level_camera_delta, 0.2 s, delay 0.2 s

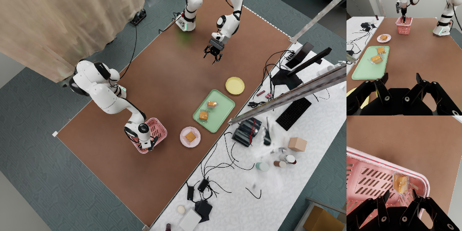R -246 1287 35, -14 95 -27, -47 -30 -83, 74. L 290 1130 712, -44 74 -51, -77 -1 64, 89. Camera 1405, 0 98 21, 100 0 0

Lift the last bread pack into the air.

R509546482499502500499 L500500500500500500499
